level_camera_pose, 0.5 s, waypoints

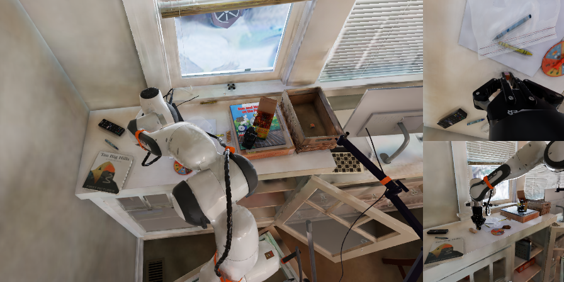R -223 999 617, 0 100 0, 42 0 -91, 16. Camera 1013, 0 84 54, 100 0 0
R444750404500600500542500409016

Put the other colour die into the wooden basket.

R445749404500600500542500409000
